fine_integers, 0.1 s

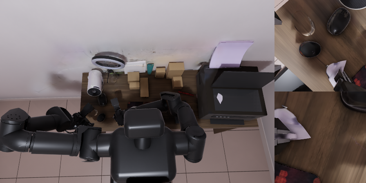R 233 142 18, 26 9 -96, 33 -94 0, 9. L 179 343 130, 18 -19 -97, -71 -70 0, 72. Camera -40 22 1332, 33 -1 -95, -3 -100 0
23271,14213,1750,-30228,-5164,-4240,856,17903,34270,12999,27843,-11594,3627,7190

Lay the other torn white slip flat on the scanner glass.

23214,14165,3648,-30259,-5182,-4186,0,17906,34279,12998,27853,-11608,3625,7214
